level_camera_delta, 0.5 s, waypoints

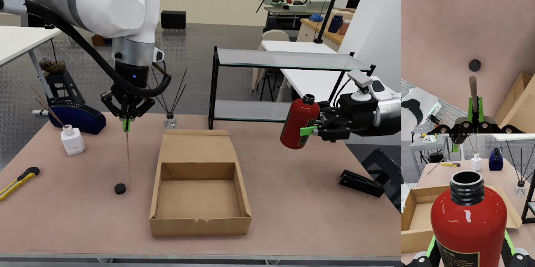R 278 334 476, -96 26 8, 8 0 100, 70. L -180 348 459, -21 96 -17, 89 26 37, 3. Camera 554, 3 62 78, 100 -4 0

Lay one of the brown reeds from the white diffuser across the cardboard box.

R500500500500500500460 L601565443443526461497
